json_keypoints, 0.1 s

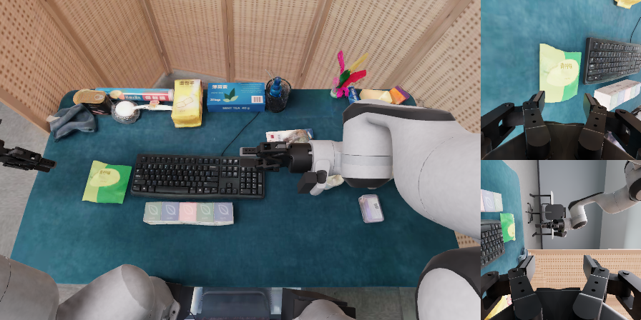R 376 13 267, -11 99 0, 0 0 100, 60. L 333 592 149, 6 -65 -76, 5 -76 65, 50. Camera 128 -7 856, 38 5 -92, 12 -99 -1
{"right": {"points": [388.6, -106.1, 267.7, 375.6, 13.1, 227.4, 375.6, 13.4, 307.2]}, "left": {"points": [326.1, 669.3, 240.1, 334.6, 565.2, 171.4, 331.0, 618.4, 126.0]}}

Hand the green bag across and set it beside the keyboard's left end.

{"right": {"points": [388.7, -106.1, 267.4, 375.6, 13.2, 227.4, 375.8, 13.3, 307.1]}, "left": {"points": [325.5, 668.0, 237.6, 333.7, 563.7, 169.2, 329.7, 617.0, 123.6]}}
